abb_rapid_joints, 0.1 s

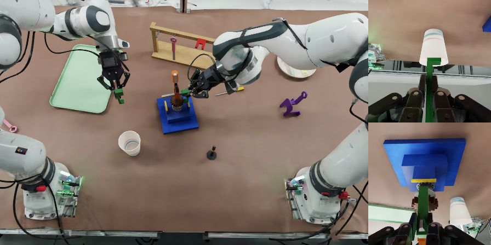R joints 27 10 22 -132 81 149 56, 325 -17 175, -13 71 -69, -98 -21 -3, 17. L joints -13 17 -12 -119 -25 92 -27, 299 261 184, -78 -17 -61, 22 -98 -1, 7. Camera -262 6 1100, 44 -1 -90, 1 -100 2
T_ROB_R: MoveAbsJ [27.2,10.5,22.0,-132.0,80.6,149.0,55.6], vmax, fine, tool0;
T_ROB_R: g_MoveTo 16.9;
T_ROB_L: MoveAbsJ [-12.7,16.9,-12.2,-119.2,-24.8,91.7,-27.0], vmax, fine, tool0;
T_ROB_L: g_MoveTo 7.3;

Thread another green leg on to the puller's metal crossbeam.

T_ROB_R: MoveAbsJ [27.9,12.0,22.3,-130.6,80.4,149.9,57.4], vmax, fine, tool0;
T_ROB_R: g_MoveTo 0.0;
T_ROB_L: g_MoveTo 0.1;
